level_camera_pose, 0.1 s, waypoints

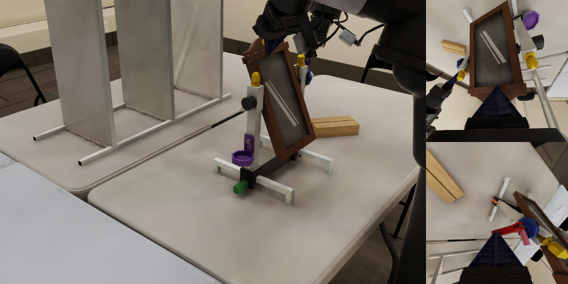R 250 414 1238, -22 92 -32, -23 -36 -90, 0. L 132 310 1080, -15 87 47, -89 9 -45, 0. Camera 640, 0 45 89, 100 0 0
R562603560478592468477464410000 L533577520485587547411509455000

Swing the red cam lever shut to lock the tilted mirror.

R562604559477592469478464410000 L533577520485587548411510456000
